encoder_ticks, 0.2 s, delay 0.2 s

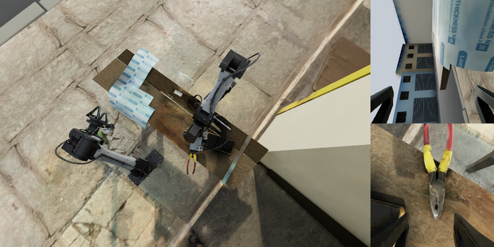R joints 102 92 51 -26 -13 -23, -105 23 82, -29 33 -90, 79 61 -3, 51. L joints 18 136 50 62 82 115, 407 266 56, 42 -91 -6, -2 5 -100, 97. Camera -110 132 1077, 12 -14 -98, -72 -69 1
3204,3097,2632,1748,1904,1785,51,2253,3593,2613,2749,2984,3353,97

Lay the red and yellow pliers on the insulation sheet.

3212,3131,2648,1789,1921,1796,52,2253,3593,2613,2749,2982,3353,98
